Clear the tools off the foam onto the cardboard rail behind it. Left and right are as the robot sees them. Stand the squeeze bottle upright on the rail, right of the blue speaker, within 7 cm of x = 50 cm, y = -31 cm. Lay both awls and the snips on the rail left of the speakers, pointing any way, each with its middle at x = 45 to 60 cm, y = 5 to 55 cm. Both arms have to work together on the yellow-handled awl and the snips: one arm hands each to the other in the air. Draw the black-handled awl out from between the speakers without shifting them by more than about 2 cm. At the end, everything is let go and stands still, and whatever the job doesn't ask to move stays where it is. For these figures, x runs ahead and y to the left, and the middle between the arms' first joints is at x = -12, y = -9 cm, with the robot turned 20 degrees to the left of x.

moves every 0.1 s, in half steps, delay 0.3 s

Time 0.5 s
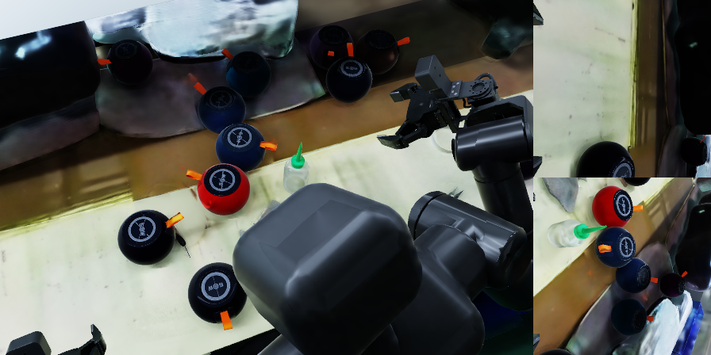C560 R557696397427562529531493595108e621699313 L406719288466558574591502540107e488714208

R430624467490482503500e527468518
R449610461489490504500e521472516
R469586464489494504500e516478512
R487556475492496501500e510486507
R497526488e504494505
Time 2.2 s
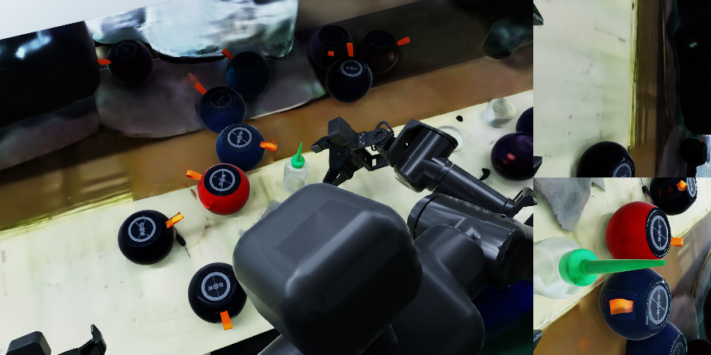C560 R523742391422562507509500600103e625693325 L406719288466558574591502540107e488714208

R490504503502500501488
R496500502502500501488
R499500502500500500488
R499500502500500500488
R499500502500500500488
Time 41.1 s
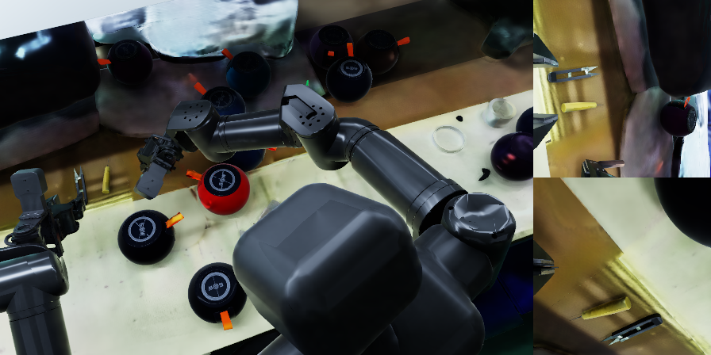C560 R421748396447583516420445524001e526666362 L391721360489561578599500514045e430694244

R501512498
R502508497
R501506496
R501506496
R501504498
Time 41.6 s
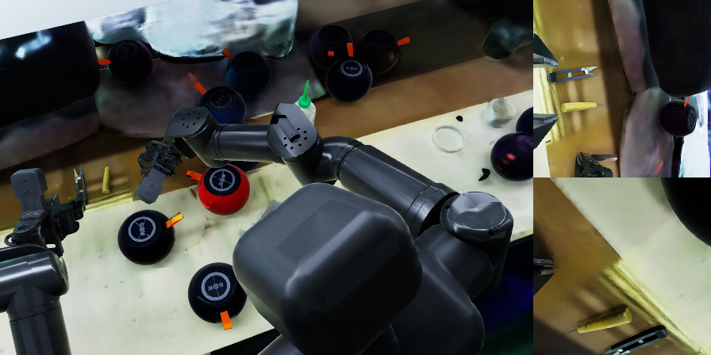C560 R420753396447583516421445525001e521670354 L391721360489561578599500514045e430694244

R502506497
R501504496
hold
hold
hold
hold
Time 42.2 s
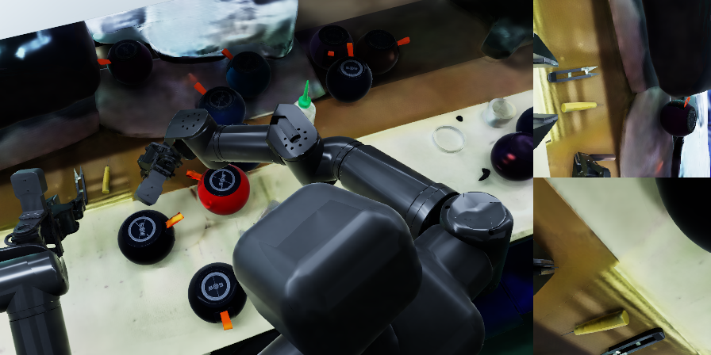C560 R420754395447583516421445525001e521671354 L391721360489561578599500514045e430694244

hold
R500500500500500500517
R500500500500500500517
R500500500500500500513
hold
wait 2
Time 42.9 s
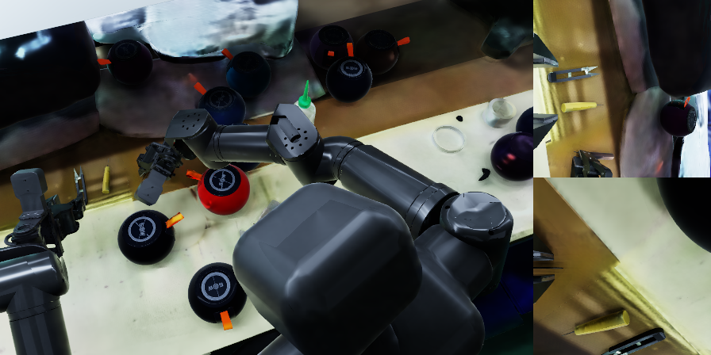C560 R420754396447583516421445525015e521670355 L391721360489561578599500514045e430694244

hold
R503490500
R503478500
R502446501499498502508
R500418500500498503508
R499386502502500504507
R500370497
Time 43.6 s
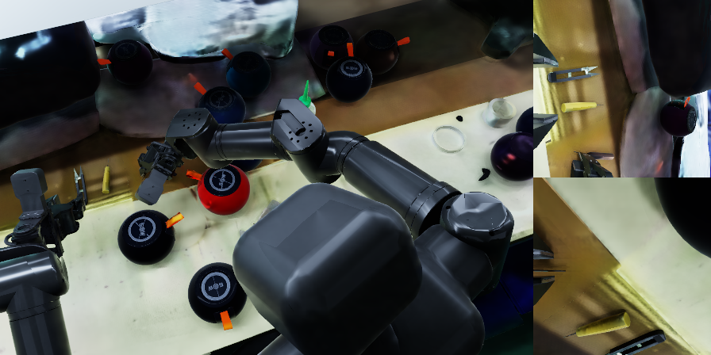C560 R422752395448584516420446525017e524668358 L391721360489561578599500514045e430694244

R497388498
R497418500
R497460498
R494480501
R494492501
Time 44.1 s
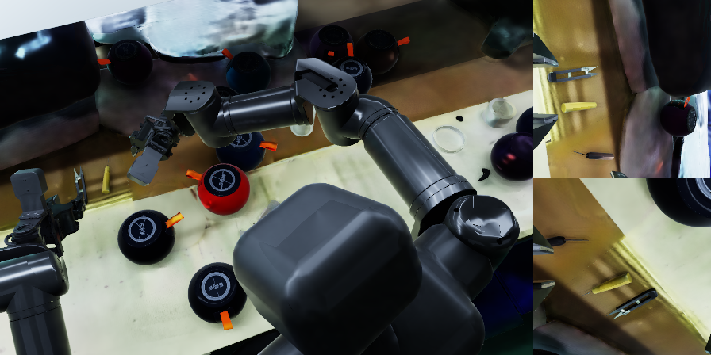C560 R424729395448584516420446525025e533655370 L391721360489561578599500514045e430694244

R494492501
R494492501
R496492502
R497496500
hold
hold
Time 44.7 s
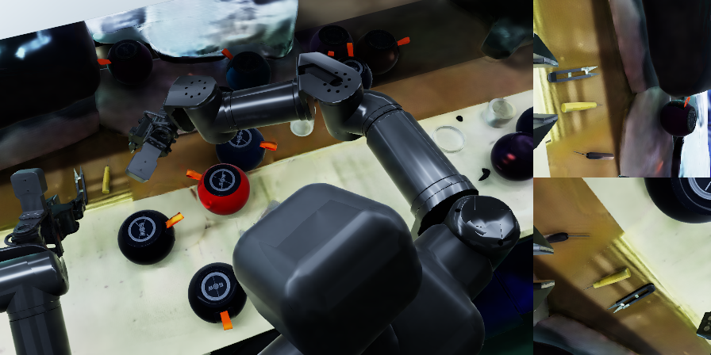C560 R423725395447584516420445525025e534653371 L391721360489561578599500514045e430694244

hold
hold
hold
hold
hold
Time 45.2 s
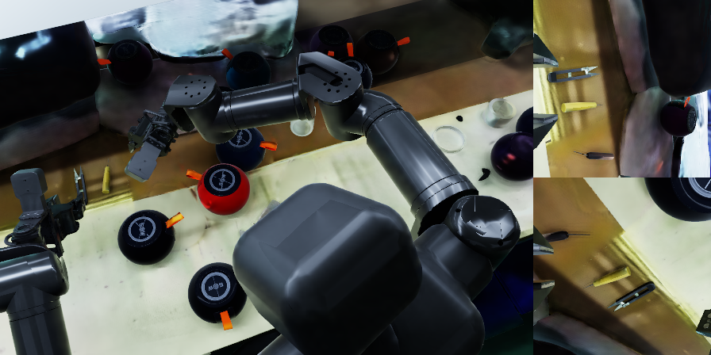C560 R423725395447583516420445525025e534653371 L391721360489561578599500514045e430694244

hold
hold
hold
hold
hold
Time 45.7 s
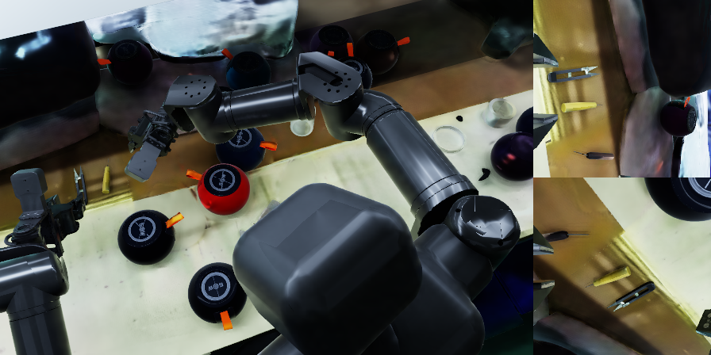C560 R423725395447583516420445525025e534653371 L391721360489561578599500514045e430694244

hold
hold
hold
hold
hold
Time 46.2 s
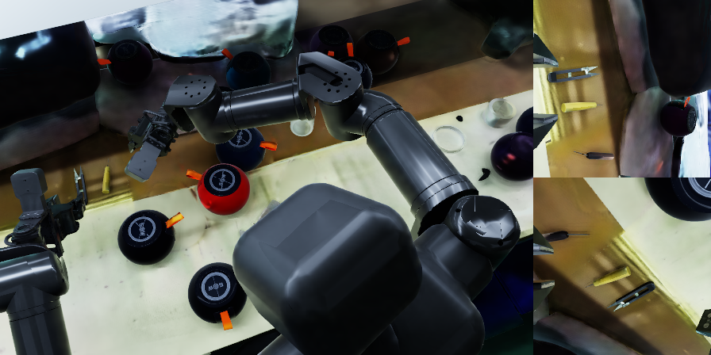C560 R423725395447583516420445525025e534653371 L391721360489561578599500514045e430694244

done
